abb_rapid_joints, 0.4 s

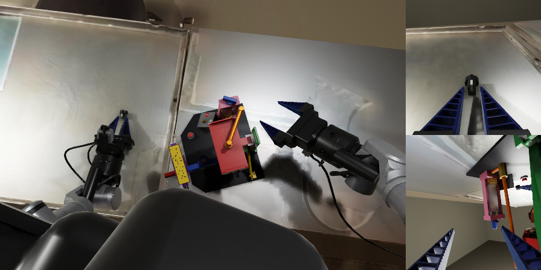R joints -64 -50 100 -60 -25 -39 136, 461 -90 154, 32 79 -52, -92 39 3, 79. L joints 0 17 -23 -40 47 -48 101, 329 362 -12, 94 22 -26, 22 -98 -3, 29. Camera 140 -1 973, 23 9 -97, 35 -94 0
T_ROB_R: MoveAbsJ [-64.4,-50.4,100.4,-60.5,-24.6,-39.2,136.1], vmax, fine, tool0;
T_ROB_R: g_MoveTo 79.1;
T_ROB_L: MoveAbsJ [0.2,17.2,-22.7,-39.5,47.1,-47.9,100.8], vmax, fine, tool0;
T_ROB_L: g_MoveTo 28.7;

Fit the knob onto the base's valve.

T_ROB_R: g_MoveTo 78.7;
T_ROB_L: MoveAbsJ [-2.9,16.9,-23.1,-34.8,46.8,-48.8,99.0], vmax, fine, tool0;
T_ROB_L: g_MoveTo 29.4;
